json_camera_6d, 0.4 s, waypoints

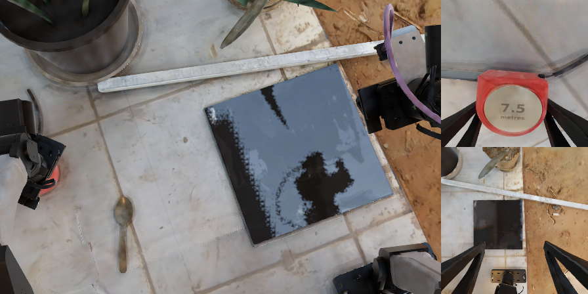R 261 -83 858, -16 -17 97, 94 -32 10, 90. L -358 55 1099, -14 19 97, 38 -90 23, 80. Camera 1103, 0 -24 -97
{"right": {"position": [0.261, -0.083, 0.858], "rotation": [-0.294, -0.933, -0.209, 0.941, -0.321, 0.105], "gripper": 0.090}, "left": {"position": [-0.358, 0.055, 1.099], "rotation": [-0.916, -0.397, -0.051, 0.377, -0.899, 0.225], "gripper": 0.080}}

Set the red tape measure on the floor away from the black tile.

{"right": {"position": [0.261, -0.083, 0.858], "rotation": [-0.295, -0.933, -0.209, 0.941, -0.321, 0.105], "gripper": 0.090}, "left": {"position": [-0.366, 0.057, 1.099], "rotation": [-0.920, -0.386, -0.068, 0.361, -0.901, 0.239], "gripper": 0.039}}
